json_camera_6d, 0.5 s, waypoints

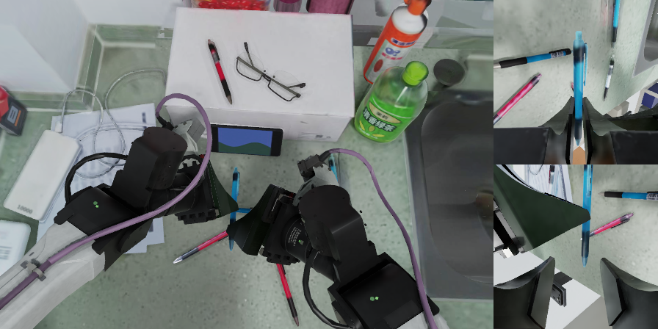R 1 103 600, -60 -27 75, 70 27 66, 51. L -30 67 647, 61 -9 79, 77 -18 -61, 8. Camera 760, 0 -31 -95
{"right": {"position": [0.001, 0.103, 0.600], "rotation": [0.382, -0.923, -0.031, 0.704, 0.269, 0.657], "gripper": 0.051}, "left": {"position": [-0.030, 0.067, 0.647], "rotation": [-0.196, -0.980, 0.041, 0.768, -0.179, -0.615], "gripper": 0.008}}

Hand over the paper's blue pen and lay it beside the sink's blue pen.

{"right": {"position": [-0.017, 0.103, 0.624], "rotation": [0.394, -0.918, -0.038, 0.714, 0.280, 0.641], "gripper": 0.051}, "left": {"position": [-0.020, 0.056, 0.636], "rotation": [-0.215, -0.976, 0.031, 0.717, -0.179, -0.673], "gripper": 0.000}}
